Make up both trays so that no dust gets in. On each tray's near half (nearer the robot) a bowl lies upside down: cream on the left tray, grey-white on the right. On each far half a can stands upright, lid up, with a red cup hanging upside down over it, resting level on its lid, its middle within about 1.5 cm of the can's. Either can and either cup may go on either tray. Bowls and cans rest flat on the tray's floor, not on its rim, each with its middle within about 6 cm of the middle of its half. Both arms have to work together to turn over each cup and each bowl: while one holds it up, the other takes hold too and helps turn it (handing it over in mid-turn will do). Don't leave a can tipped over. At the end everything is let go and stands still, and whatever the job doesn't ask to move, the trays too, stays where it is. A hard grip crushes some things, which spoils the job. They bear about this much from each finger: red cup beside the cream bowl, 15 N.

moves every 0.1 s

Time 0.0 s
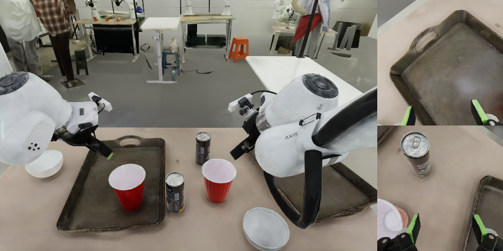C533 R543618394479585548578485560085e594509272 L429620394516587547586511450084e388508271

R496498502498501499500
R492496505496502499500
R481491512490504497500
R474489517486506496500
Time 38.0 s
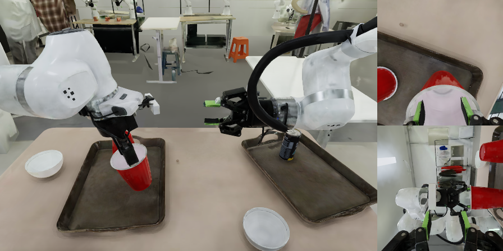C533 R511577384400500499500600500055e598510287 L462608368524597508550494414058e390508265

R497500502500500501526 L514483509507507476500
R498500501500500501517 L515481509507508476500
R500501501500500500507 L515479510507508476500
L514480509507507475500
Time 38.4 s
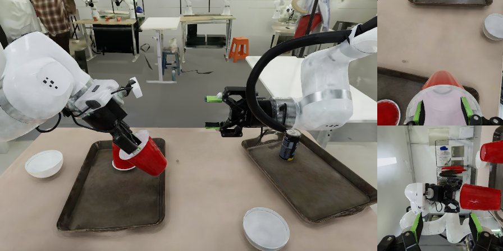C533 R510577384400500500500600500077e597510287 L468600373557582512537488408058e384509264

L515480510508507475500
L515480510508507475500
L515480511508507476500
L515479512508508476500
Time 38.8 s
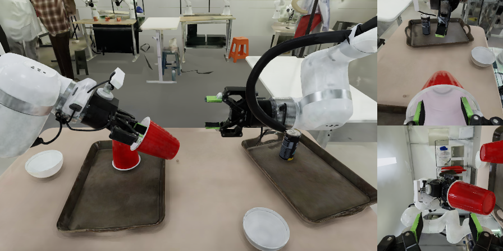C533 R510577384400500499500600500077e597510287 L474592377582555513523489403058e380509270

L515478512507507476500
L513479512507507476500
L513480512508507476500
L513480512508507476500
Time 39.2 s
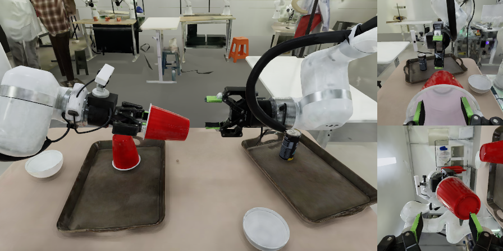C533 R510577384400500499500600500077e597510287 L480583381597523506508494401058e383509279

L512483511506506480500
L509485510505504483500
L506488507504503489500
L503493504503502493500
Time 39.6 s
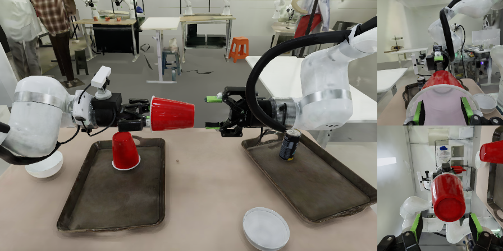C533 R510577384400500499500600500077e597510287 L483578384600502500500499400058e390509288

L501495502501500497500
L500497501
L500498501
L500497501
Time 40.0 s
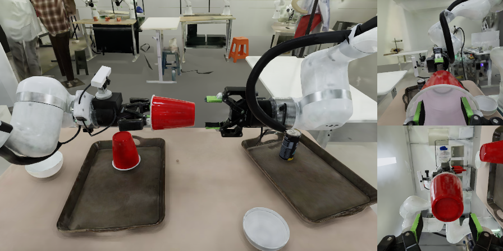C533 R510577384400500499500600500077e597510287 L484578384600500500500499400058e390510289

L500498501
hold
hold
hold
R491500501
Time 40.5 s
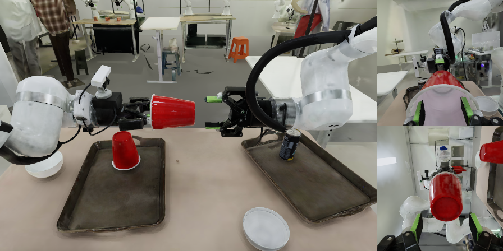C533 R510577384400500499500600500077e597510287 L484577384600500501501500400058e390510289

R483501501
R478501501
R485501501
R489499502500501501491
